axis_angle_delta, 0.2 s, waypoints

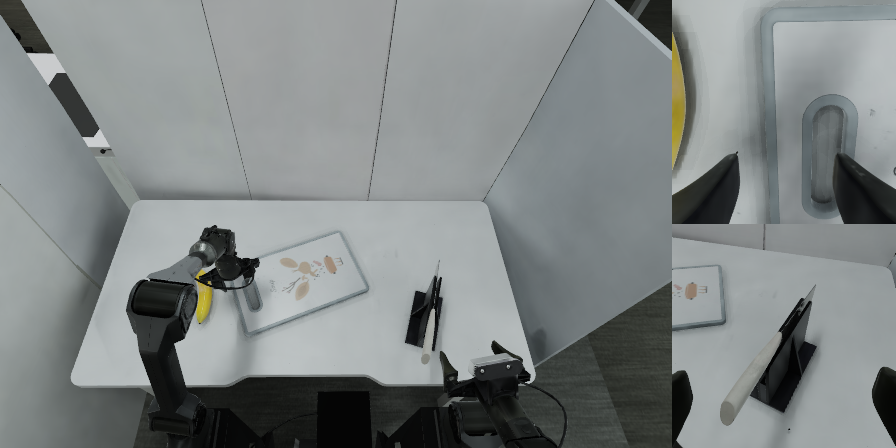R 101 -281 265, 87 13 -48, 18 -98 6, 100. L 351 257 62, -1 1 -100, 37 -93 -1, 53. Camera -135 -1 1050, 57 -2 -82, 0 -100 2

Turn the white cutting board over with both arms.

right position: 0.0 0.0 0.0
left position: 0.0 -0.1 -0.1; rotation: 0.84 0.37 -0.40 0.4; gripper: 5.4
